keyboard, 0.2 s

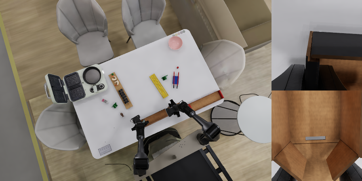R 300 1451 43, -20 98 -7, -42 -2 91, 40. L 25 1457 -90, 1 100 0, 90 -1 43, 8. Camera 1497, -1 99 15, 100 1 0

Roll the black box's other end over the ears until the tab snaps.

R> a3 x15 L> x8
